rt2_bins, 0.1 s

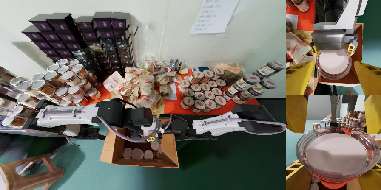R 1 -25 420, 0 98 -20, 100 0 2, 80. L 3 -12 489, 0 -45 -89, -100 1 0, 93. Camera -88 0 974, 51 0 -86, 0 -100 0

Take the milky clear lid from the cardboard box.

0 128 128 128 128 128 128 149 128 128 128 128 128 128 0
